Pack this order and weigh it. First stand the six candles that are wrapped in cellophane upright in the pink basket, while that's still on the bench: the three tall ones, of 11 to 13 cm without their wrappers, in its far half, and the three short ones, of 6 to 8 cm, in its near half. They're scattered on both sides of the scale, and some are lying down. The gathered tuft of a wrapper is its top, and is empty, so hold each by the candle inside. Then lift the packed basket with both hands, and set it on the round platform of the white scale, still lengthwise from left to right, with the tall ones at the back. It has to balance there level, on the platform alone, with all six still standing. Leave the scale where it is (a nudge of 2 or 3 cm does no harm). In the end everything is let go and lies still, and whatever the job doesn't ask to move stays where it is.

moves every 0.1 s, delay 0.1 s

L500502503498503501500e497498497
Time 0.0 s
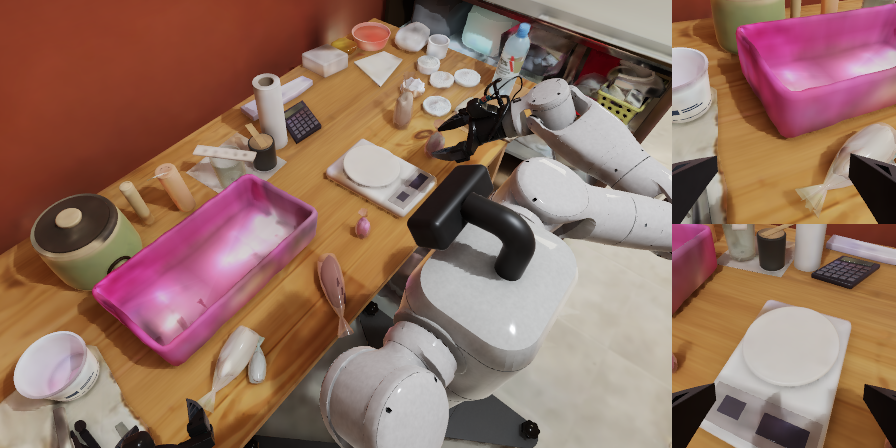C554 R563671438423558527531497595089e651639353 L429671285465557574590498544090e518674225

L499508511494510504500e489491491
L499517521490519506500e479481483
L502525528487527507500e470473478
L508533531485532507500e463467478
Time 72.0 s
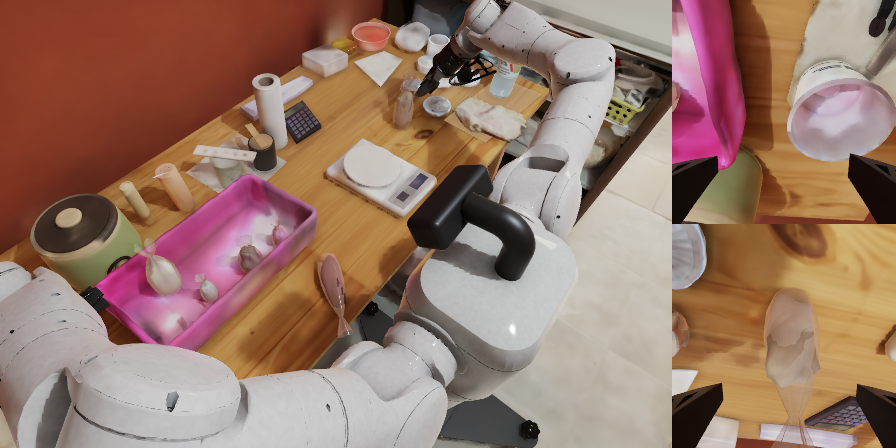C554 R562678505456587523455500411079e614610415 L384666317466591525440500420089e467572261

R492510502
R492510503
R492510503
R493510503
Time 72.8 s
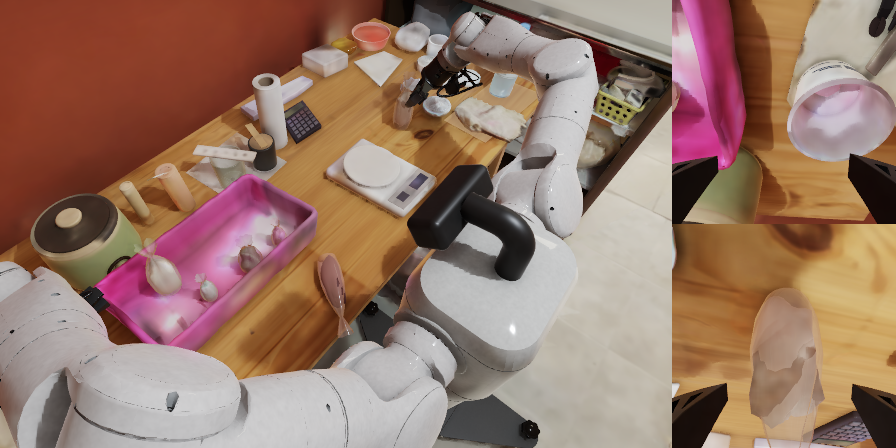C554 R556688507455587522455500410075e608612419 L384666317466591525440500420089e467572261

R493510504
R493511504
R494508504
R495506503
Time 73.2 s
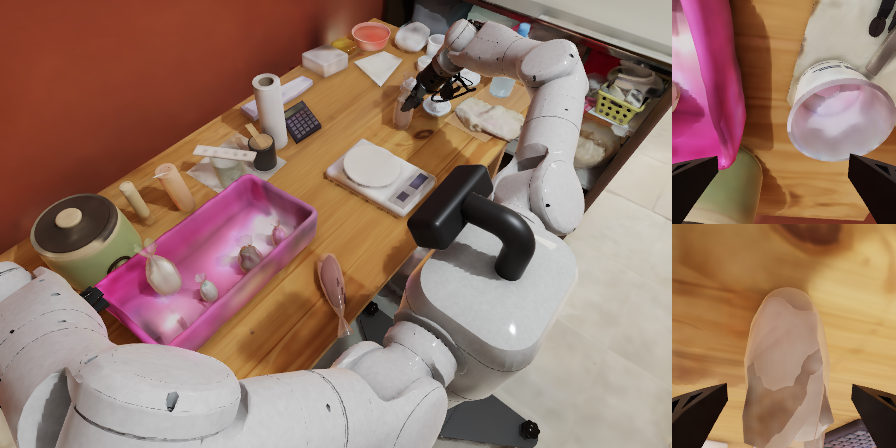C554 R554693508456587522455500410075e605613421 L384666317466591525440500420089e467572261

R496503503
R497502502
R497500501500500501490
R498499501500500501490
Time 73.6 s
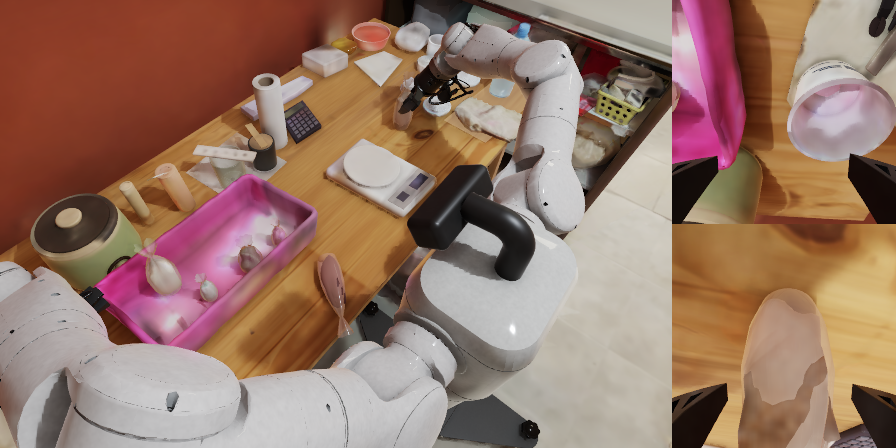C554 R553695509456587522455500411073e603614422 L384666317466591525440500420089e467572261

R499498501501500500481
R498498501501500500481
R499498500500500501481
R500499500500500500481
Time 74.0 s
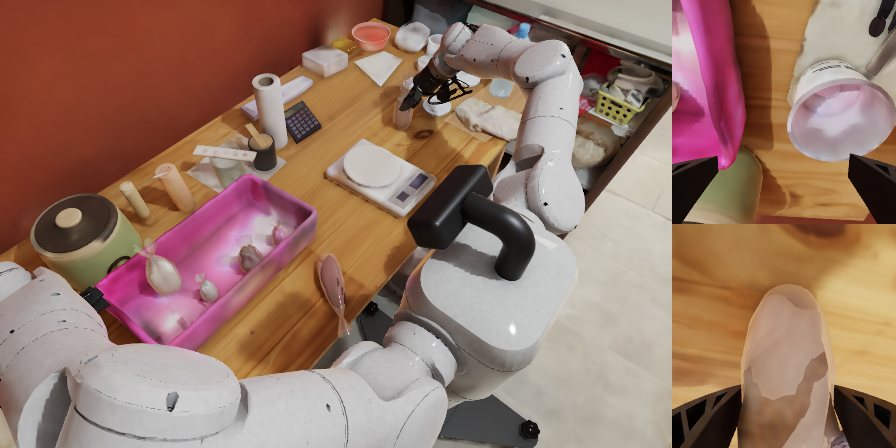C554 R552694509456587522455500411047e603614422 L384666317466591525440500420089e467572261

R500500500500500500481
R500500500500500500481
R500499500500500500481
R500499500500500500490
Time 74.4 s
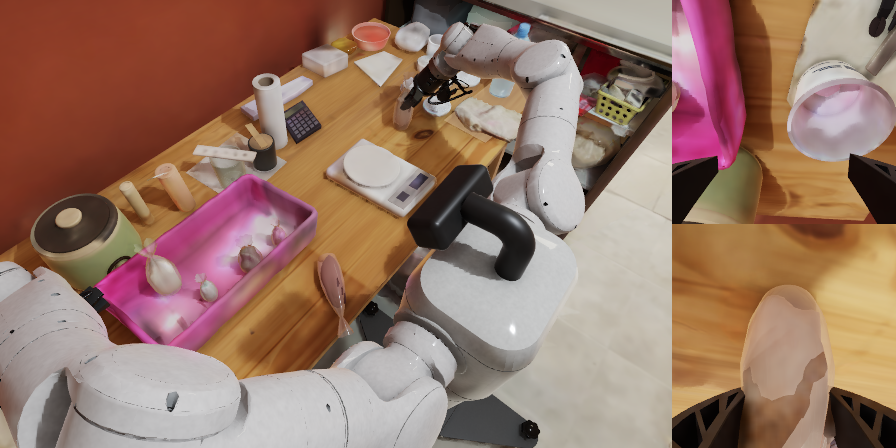C554 R552694509455587522455500411039e603614422 L384666317466591525440500420089e467572261

R500500500500500500490
R500497500500500500490
R500494500
R499489500
